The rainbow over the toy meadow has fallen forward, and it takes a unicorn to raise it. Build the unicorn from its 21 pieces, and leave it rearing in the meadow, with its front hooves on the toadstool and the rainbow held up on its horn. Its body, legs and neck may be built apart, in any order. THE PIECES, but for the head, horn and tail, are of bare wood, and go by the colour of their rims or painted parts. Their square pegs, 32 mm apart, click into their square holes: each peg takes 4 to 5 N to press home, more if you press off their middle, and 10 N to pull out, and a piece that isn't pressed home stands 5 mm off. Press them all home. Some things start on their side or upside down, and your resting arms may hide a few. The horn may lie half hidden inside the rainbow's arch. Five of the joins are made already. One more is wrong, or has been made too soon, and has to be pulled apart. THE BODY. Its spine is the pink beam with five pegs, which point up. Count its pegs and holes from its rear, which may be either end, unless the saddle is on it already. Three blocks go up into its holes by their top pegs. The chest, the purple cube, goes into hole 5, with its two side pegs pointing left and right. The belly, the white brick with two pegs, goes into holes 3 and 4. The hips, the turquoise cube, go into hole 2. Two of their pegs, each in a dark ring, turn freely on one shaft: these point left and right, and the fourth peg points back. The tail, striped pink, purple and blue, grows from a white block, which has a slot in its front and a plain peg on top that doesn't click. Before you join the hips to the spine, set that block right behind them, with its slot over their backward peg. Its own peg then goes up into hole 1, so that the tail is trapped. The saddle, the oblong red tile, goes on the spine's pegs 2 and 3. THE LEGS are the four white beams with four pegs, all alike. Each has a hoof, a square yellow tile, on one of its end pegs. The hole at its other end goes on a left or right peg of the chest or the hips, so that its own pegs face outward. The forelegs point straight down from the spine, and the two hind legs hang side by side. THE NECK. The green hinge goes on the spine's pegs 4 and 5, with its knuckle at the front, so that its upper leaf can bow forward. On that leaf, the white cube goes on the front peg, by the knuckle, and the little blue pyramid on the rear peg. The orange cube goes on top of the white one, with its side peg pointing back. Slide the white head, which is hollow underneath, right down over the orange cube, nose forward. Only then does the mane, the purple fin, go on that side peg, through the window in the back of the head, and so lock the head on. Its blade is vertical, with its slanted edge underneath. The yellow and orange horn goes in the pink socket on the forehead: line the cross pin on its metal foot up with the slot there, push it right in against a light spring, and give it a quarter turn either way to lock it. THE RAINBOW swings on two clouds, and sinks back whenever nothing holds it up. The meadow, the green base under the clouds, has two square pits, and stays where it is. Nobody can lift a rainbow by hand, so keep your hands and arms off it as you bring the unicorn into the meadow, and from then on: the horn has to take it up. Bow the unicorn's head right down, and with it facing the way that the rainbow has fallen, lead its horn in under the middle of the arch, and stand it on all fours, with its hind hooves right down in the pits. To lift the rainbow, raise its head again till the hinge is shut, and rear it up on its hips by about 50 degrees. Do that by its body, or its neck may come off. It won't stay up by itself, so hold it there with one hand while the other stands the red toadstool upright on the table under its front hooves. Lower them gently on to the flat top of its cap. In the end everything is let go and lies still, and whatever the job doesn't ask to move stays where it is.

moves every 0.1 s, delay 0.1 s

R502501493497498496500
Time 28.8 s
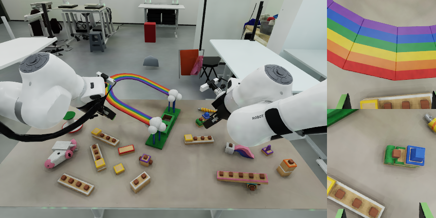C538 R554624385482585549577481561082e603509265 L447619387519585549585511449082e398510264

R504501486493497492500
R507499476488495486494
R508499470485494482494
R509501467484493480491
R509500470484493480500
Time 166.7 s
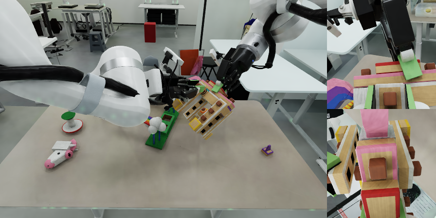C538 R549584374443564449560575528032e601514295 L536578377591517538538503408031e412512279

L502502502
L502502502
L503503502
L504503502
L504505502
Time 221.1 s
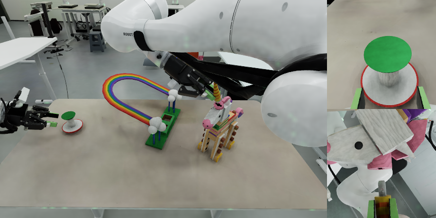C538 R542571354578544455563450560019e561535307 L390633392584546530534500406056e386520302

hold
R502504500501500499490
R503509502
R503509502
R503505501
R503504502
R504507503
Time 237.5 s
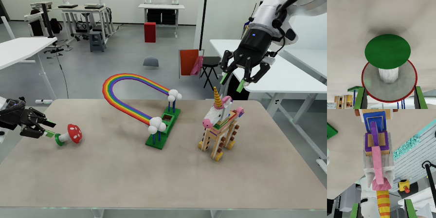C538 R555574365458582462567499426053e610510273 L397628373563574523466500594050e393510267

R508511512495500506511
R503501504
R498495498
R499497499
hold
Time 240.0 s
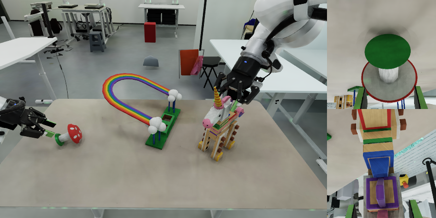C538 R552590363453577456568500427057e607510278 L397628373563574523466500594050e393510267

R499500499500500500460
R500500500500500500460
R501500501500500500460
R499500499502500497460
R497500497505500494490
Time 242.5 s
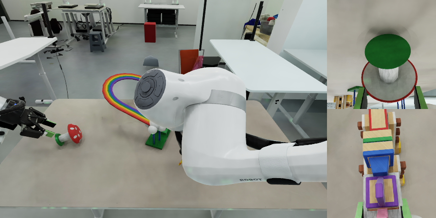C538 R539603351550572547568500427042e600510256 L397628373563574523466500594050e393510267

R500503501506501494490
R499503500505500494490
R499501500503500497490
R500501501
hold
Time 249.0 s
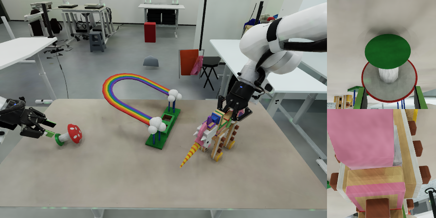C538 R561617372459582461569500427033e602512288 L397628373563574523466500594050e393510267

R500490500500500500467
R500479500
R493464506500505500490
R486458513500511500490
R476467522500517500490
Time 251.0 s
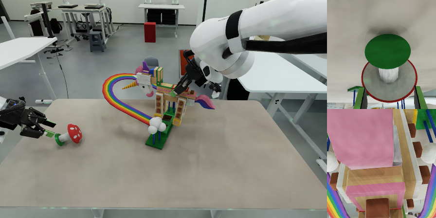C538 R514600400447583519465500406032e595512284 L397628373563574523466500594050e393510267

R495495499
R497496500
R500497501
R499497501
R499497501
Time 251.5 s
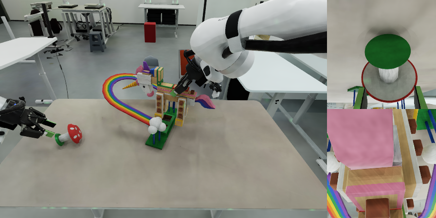C538 R513599400447582519466499406032e595512284 L397628373563574523466500594050e393510267

hold
hold
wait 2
R494503502
R489507504
R479513508
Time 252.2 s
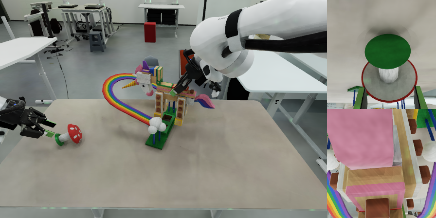C538 R512599401446582519466499406032e594512285 L397628373563574523466500594050e393510267

R474515511
R472514512
R475512512
R480510510
R482508508
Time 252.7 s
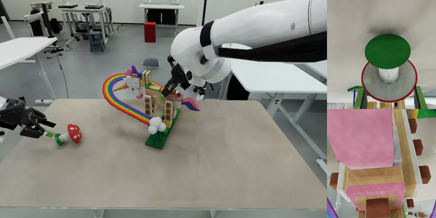C538 R501606405446582519466499406032e587516292 L397628373563574523466500594050e393510267

R487505506
R490504505
R496505503
R499506501
R500509500
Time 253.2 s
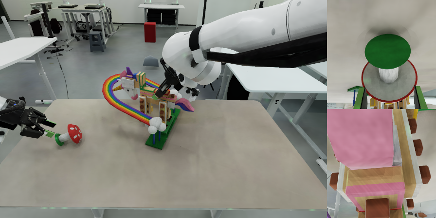C538 R495609407446582519466499406032e583518297 L397628373563574523466500594050e393510267

R500512500
R500514501
R500514501
R500512501
R500513500
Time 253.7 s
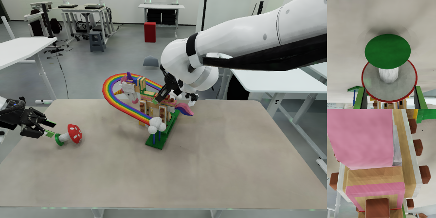C538 R495614407446582519465499406032e581519298 L397628373563574523466500594050e393510267

R500509500
R500504500
hold
hold
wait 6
R501501500500500499522
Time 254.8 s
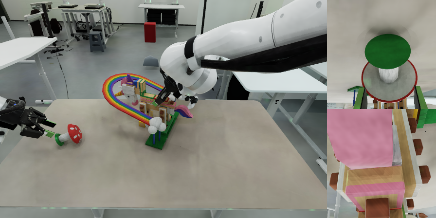C538 R494617407446582519466500406032e580520299 L397628373563574523466500594050e393510267

R501501500500500499522
R501501500500500500522
R500499501500500500515
R504489498500500500505
R510482495
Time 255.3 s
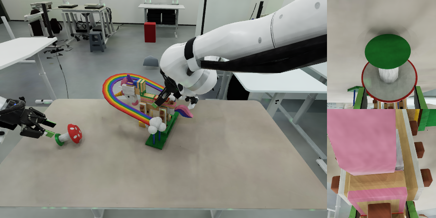C538 R495618408447582520465500406055e581520299 L397628373563574523466500594050e393510267

R519471491
R523468490
R514480493
R504495497
R498505501
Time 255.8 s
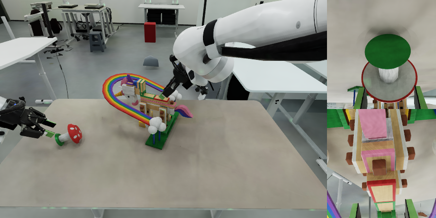C538 R502605404447582519466500406054e588515292 L397628373563574523466500594050e393510267

R499501502
R500498500
hold
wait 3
R511493501500502500500 L502493504505507501500
R522487503500504500500 L505485507510514502500
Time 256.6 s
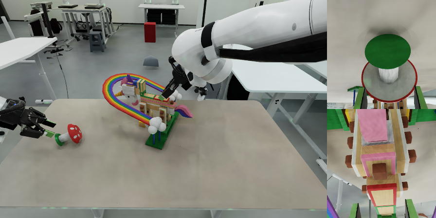C538 R503606405447582520465500406054e588515291 L398627373563574523468498595050e393510267

R541479505500507500500 L510472514516523504505
R551477505500509500500 L512466517521529505505
R559483507500510500500 L513463520522531505505
R558490506500509500500 L511465519522531505500
R558499508500509500500 L511466519522531504500
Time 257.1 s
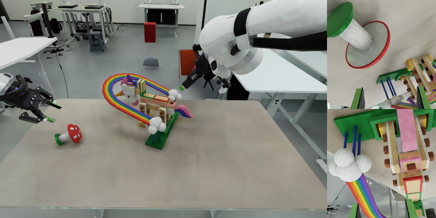C538 R526596409450582528451500413054e597511283 L403612381566573518515463592056e393510267

R558500508500509500500 L512465520523532503500
R559504508501510500500 L511466519523532502500
R559507508501510499500 L511466520522531502500
R556516508501509499500 L512467520522531501505
R554522508500509500500 L513467520523531500505
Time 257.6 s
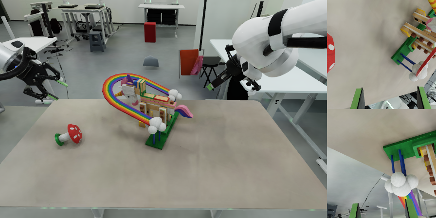C538 R558598413456582536436500423054e604510278 L410593390570571509561434544057e393511274

R541521507500507500500 L515474522523531499505
R529517506501505500500 L517478525523531499500
R510507504 L521487529523531498500
R504503502 L523490531524530497500
R498499501 L524496531524530496500
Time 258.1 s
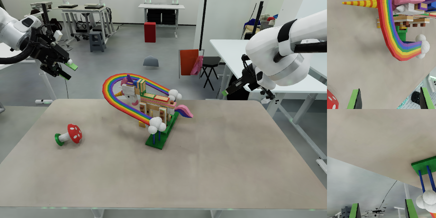C538 R574606415460582540429500430054e605510280 L420581402573568498566429474062e395514289

L526498532523530496500
L529500530523531495500
L531501529524530494500
L533502523524529493500
L534502520524529492500
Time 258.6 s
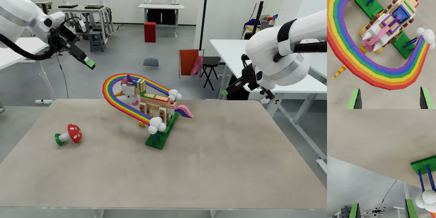C538 R574606415460582540429500429054e605510280 L435581416575565487528451417062e398522309

L534511514523529491500
L532518511523529490500
L531524505522527490500
L531524502521525491500
L522518499513515495500
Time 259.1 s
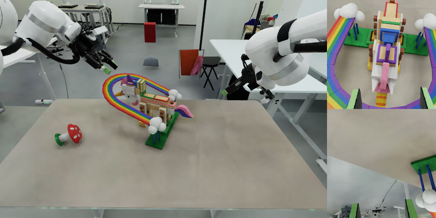C538 R574606416460582541429500430054e605510280 L453588421575561474474492404062e402531320

L513513499504504499500
L504504499
L501502499
hold
hold
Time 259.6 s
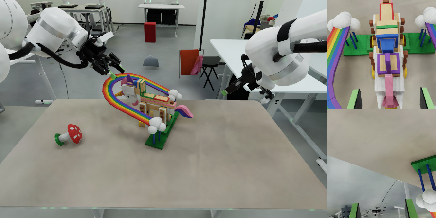C538 R574606416460582541429500430054e605510280 L458593421574561473466500406062e403532322

hold
L513511496
L525521491
L529523490
L521516492
L509507495
L507506497
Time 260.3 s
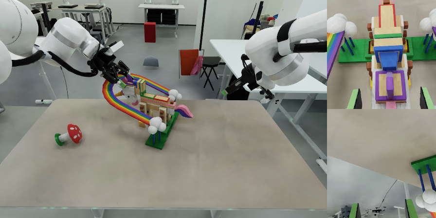C538 R574606416460582541429500430054e605510280 L467601417574561473466500406062e406531320

L504503499
hold
hold
hold
hold
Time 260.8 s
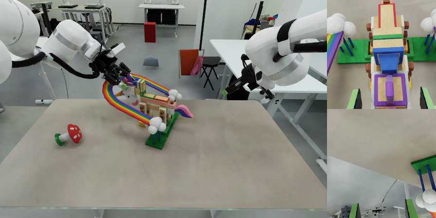C538 R574606416460582541429500430054e605510280 L469602417574561473466500406062e407531320

hold
L500499499500500500460
L500499500500500500460
L500500500500500500460
L500501500500500500460
L500501500500500500460
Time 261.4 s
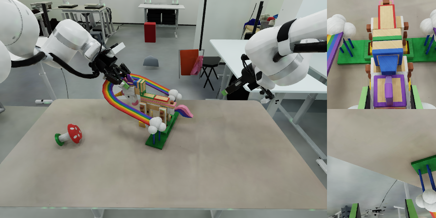C538 R574606416460582541429500430054e605510280 L469602417575561473466500406042e407531320

L500500500500500500460
L501499500501500504460
L502497500503500507460
L503494499505500513490
L504491498505500516490
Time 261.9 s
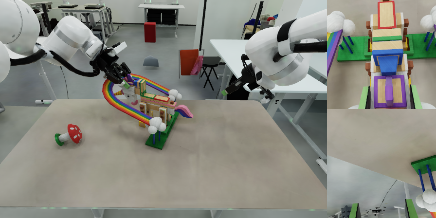C538 R574606416460582541429500430054e605510280 L469602417572565474466500406042e408530319

L504490498507500519490
L505490498507500521490
L506490498508499521490
L507490498508499521490
L507491498508499521490
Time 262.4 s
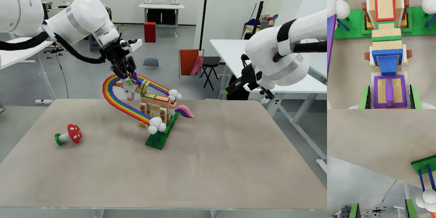C538 R574606416460582541429500430054e605510280 L472597415542589484465500406042e414525311

L507492498508500521490
L508493498508500521490
L508494498507499521490
L509495498507499522490
L510495498508499522490
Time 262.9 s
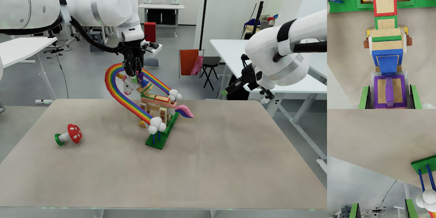C538 R574606416460582541429500430054e605510280 L477593413506600498465500406042e422525307

L510496497508500521490
L510497497508500521490
L509499498507499521490
L510499498508499521490
L510501498508499521490
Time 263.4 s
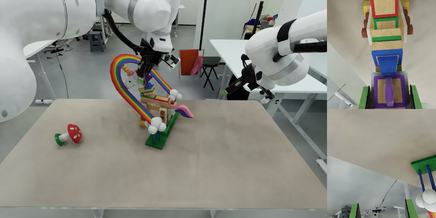C538 R574606416460582541429500430054e605510280 L482592411468594512465500406042e434531307

L510501497508499521490
L508502498506499517490
L505502499504499512490
L502501501503499507490
L502501500503499507490
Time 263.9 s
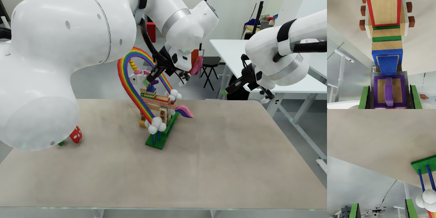C538 R574606416460582541429500430054e605510280 L487592410443580521465500406042e447540308

L501501500502500504490
hold
hold
hold
hold
